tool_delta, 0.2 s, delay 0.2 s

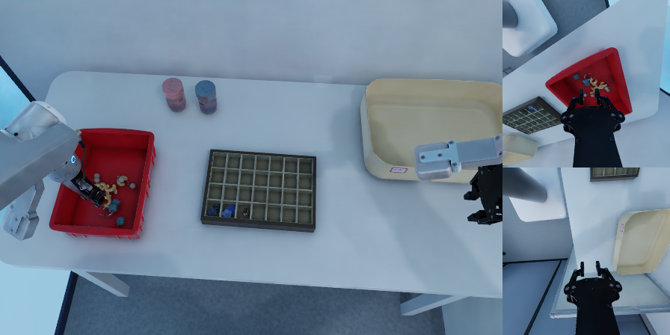R 353 593 231, 0 100 0, 7 0 100, 29. L -323 756 310, -1 100 1, -87 -2 50, 26. Camera 862, 0 89 45, 100 0 0

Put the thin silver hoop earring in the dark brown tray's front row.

R500500500500500500501 L500500549501501499506
